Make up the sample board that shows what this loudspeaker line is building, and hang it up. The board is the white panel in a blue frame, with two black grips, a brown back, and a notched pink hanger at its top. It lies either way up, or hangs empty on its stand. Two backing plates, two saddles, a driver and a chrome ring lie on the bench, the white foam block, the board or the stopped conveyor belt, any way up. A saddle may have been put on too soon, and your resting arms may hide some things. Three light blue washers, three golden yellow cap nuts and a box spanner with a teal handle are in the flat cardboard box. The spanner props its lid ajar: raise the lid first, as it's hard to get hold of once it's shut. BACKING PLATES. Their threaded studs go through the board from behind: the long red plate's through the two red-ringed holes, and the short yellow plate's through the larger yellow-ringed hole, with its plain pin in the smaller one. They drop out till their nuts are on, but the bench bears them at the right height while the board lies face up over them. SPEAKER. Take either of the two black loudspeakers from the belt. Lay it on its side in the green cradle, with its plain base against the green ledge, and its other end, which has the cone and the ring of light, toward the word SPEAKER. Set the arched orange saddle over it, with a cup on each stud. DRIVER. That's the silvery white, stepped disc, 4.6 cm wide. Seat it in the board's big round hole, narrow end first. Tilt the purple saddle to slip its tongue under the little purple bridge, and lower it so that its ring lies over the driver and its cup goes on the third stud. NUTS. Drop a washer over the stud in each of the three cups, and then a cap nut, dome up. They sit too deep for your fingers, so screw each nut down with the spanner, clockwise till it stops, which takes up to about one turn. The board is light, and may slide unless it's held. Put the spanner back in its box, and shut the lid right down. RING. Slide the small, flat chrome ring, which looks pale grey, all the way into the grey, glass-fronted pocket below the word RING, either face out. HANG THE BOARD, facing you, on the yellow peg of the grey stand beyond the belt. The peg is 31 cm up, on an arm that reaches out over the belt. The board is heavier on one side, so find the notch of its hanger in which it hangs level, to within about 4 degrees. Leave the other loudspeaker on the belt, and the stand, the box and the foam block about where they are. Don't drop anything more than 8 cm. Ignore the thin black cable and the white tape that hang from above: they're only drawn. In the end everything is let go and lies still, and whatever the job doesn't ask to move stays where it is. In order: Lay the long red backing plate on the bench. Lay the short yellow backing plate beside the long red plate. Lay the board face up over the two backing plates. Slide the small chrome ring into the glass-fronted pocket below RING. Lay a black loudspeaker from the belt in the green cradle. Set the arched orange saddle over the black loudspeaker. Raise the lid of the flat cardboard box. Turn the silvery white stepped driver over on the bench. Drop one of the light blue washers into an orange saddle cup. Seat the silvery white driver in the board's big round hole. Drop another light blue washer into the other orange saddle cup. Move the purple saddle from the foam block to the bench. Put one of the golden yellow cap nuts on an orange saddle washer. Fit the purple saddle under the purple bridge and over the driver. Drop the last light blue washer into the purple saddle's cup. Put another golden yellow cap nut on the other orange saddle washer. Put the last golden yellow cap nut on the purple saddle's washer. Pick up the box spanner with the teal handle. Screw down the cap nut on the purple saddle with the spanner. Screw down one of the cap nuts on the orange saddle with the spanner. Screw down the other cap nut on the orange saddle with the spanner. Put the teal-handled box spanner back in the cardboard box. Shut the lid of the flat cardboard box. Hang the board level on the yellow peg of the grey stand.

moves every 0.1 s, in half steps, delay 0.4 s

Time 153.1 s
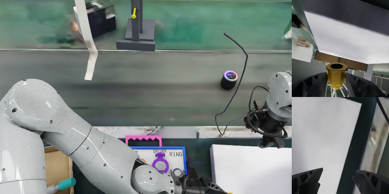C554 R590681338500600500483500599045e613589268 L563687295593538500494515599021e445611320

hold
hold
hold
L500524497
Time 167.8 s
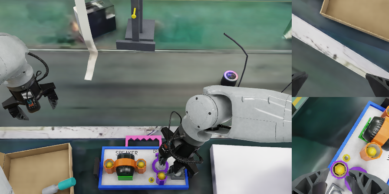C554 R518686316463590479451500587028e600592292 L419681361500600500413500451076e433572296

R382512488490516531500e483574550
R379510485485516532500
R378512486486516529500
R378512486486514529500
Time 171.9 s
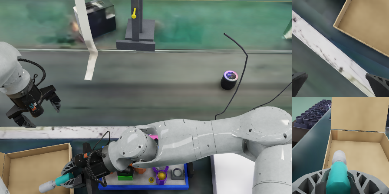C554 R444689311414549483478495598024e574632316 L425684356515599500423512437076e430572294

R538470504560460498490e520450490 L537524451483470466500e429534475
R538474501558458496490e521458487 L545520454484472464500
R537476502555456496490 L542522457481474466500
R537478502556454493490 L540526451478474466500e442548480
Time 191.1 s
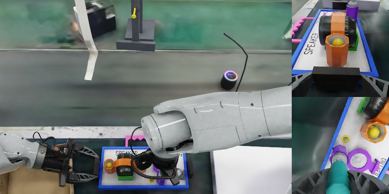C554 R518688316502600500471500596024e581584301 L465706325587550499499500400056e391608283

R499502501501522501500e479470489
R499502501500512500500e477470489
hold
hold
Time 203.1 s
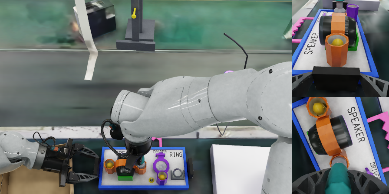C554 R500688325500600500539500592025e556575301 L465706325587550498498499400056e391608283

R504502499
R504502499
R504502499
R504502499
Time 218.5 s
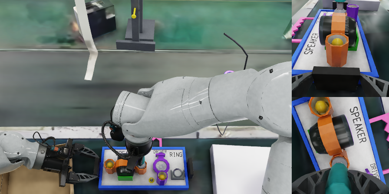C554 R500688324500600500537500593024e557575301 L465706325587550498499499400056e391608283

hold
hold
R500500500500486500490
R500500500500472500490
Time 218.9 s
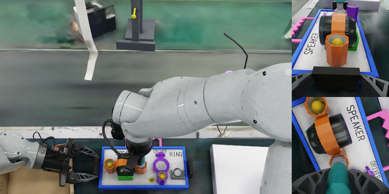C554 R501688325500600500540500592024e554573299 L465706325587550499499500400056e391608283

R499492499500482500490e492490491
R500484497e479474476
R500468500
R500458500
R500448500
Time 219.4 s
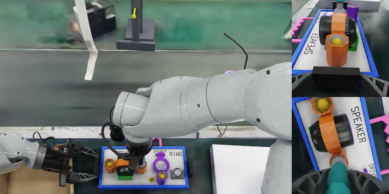C554 R501688325500600500530500595024e555573300 L465706325587550499499500400056e391608283

R499444501e488464454
R497450500e477462451
R500454506
R506470500499468499490
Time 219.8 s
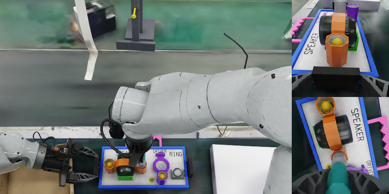C554 R501681325501600500529500596024e554569295 L465706325587550499499500400056e391608283

R509480495496438496490e514500501
R503490489492416497490e508502503
R507488496495400494490
R486492496493396498490
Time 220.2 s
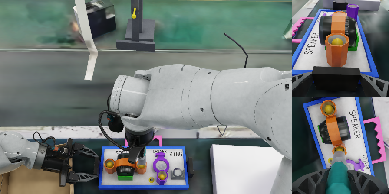C554 R502672325502600501524499597024e553564288 L465706325587550499499500400056e391608283

R466496498494396503490e504520529
R445500498494396503490e499532541
R432502493493396504490
R428502494493394504490
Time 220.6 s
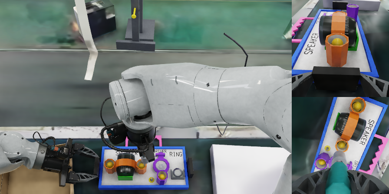C554 R503670325505600500461502592024e555564289 L465706325587550499499500400056e391608283

R431502495493394501490
R438502494494396500490e483552550
R445502493494396500490e490560555
R455510492491408502490
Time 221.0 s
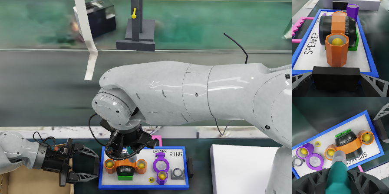C554 R492669325503600500407503538024e554569295 L465706325587550499499500400056e391608283

R468514497496422501490
R475518499498444504490
R477518502500462508490e514556536
R487526501500482506490e514554533
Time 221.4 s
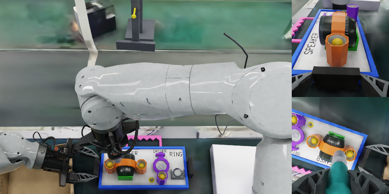C554 R481669325504600500407503463024e550578303 L465706325587550499499500400056e391608283

R495536494
R499534493
R500528494
R502516496
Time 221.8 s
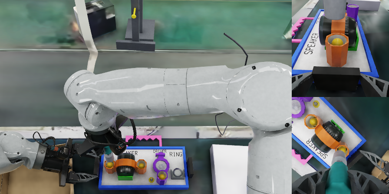C554 R476672326500600501426501433024e550586309 L465706325587550499499500400056e391608283

R502508496
Re500510506
hold
hold
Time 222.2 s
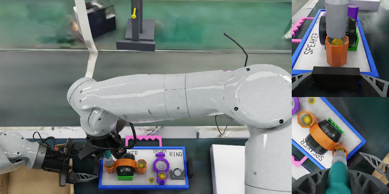C554 R475678326500600501427500432024e551591312 L465706325587550499499500400056e391608283

hold
hold
R501500501499500499507
R500502503
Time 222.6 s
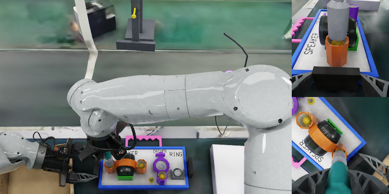C554 R475678325500600500427500432024e551592313 L465706325587550499499500400056e391608283

R500504503
R500504500
R500506500
R500506500
R500506500
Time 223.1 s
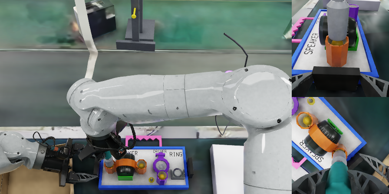C554 R475678325500600500427500432024e551592313 L465706325587550499499500400056e391608283

R500506500
R500512500e504518507
R500516500e504524510
R501512499
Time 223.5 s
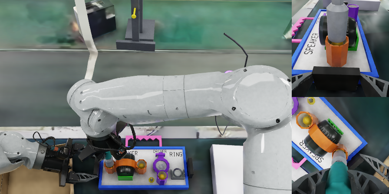C554 R475679326500600500427500432024e551593313 L465706325587550499499500400056e391608283

hold
hold
hold
R501500499
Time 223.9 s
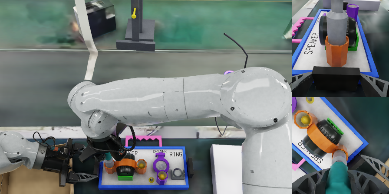C554 R475681326500600500427500432024e551596314 L465706325587550499499500400056e391608283

R500502497
R502504496501518499500
R503506497501538499500
R504504499500552497500
R506504497499560499500
R504504499501562499500
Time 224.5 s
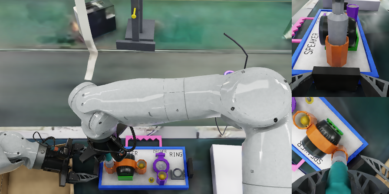C554 R475682325500600500425500434024e551596314 L465706325587550499499500400056e391608283

R503506500501562499500
R503506500500562497500
R503508500500564497500
R504508502501564499500
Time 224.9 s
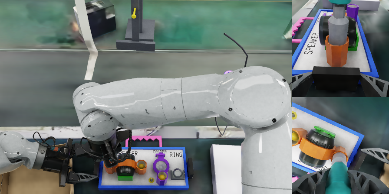C554 R476683325500600499405500468024e550594313 L465706325587550498498500400056e391608283

R504510502501564499500
R504512502501564499500
R504512502501564499500
R504512502500564497500e502526511
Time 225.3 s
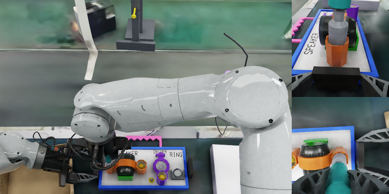C554 R476684325501600500401501515024e548594313 L465706325587550498498500400056e391608283

R506510500500564497500e504530513
R503510497499564499500
R503508497500562500500
R504506496499564499500
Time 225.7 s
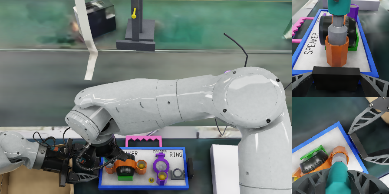C554 R476685325501600501419500559024e548595314 L465706325587550498498500400056e391608283

R505506493499564499500
R503504497501554499500
R506504500503552497500e454416455
R503504503501542499500e465444467
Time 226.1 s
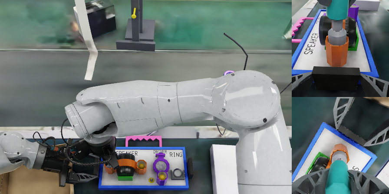C554 R477687326502600500455501589024e548599315 L465706325587550498498500400056e391608283

R498504504503530500500e477470480
R498504504503514500500
R501504501
R501504501
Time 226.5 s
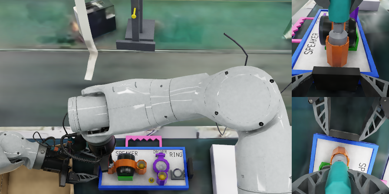C554 R476687325500600499489501599025e544590311 L465706325587550498498500400056e391608283

R503504500
R503504500
R504504502
R504504502
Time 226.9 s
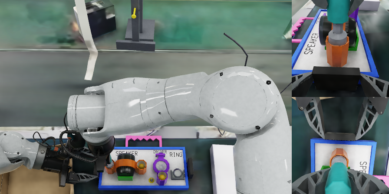C554 R475687325500600500499500600024e542586309 L465706325587550498498500400056e391608283

R503504500
R503504500
R504504502
R504504502
R503504500
R503504500
R504504502501512499500
R504504502501526499500
R503504503500530500500e479476479
R503504503500530497500e466464468
R504502502502522496500
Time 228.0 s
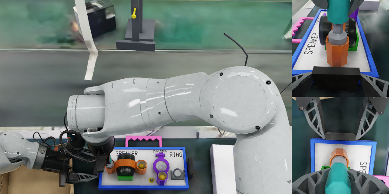C554 R475688325500600500501500600024e541586308 L465706325587550498498500400056e391608283

R504502502503514497500
R504502502501508499500e483482481
R504502502e487486485
R504502502
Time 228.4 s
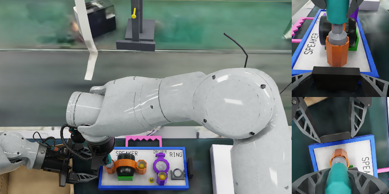C554 R475688325500600499522501598024e538582305 L465706325587550498498500400056e391608283

R504502502
R504502502
hold
hold
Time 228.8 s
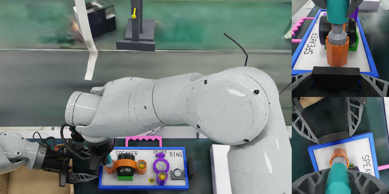C554 R475688325500600500526500596024e535580302 L465706325587550498498500400056e391608283

hold
hold
R503502500500500500520
R503502500500500500520
R499500501500500500513
R496498501
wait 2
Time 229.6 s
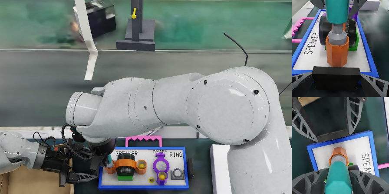C554 R476688325501600500526500596036e535580302 L465706325587550498498500400056e391608283

hold
R501498499500476500500
R506496497499450499500
R509496492495432497500
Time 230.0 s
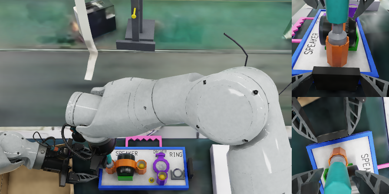C554 R476688325501600500526500596043e536580303 L465706325587550498498500400056e391608283

R510498491493424495500e491488490
R507498493495416497500e481478479
R512498505502416496500
R504498504499420499500
R501500501499420499500
